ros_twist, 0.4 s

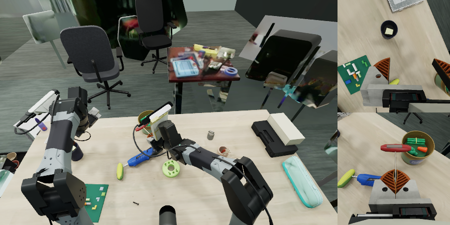R 429 54 163, 67 51 -54, 64 -77 5, 4. L 413 352 243, 34 34 -88, 85 -50 14, 107. Camera -69 -7 831, 70 -3 -71, -6 -100 -1

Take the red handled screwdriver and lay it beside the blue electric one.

right_twist: {linear: {x: 0.035, y: -0.115, z: -0.084}, angular: {x: -0.04, y: 0.15, z: -0.26}}
right_gripper: {position: 0.000}
left_twist: {linear: {x: 0.001, y: 0.000, z: 0.001}, angular: {x: 0.00, y: 0.00, z: 0.00}}
left_gripper: {position: 0.108}
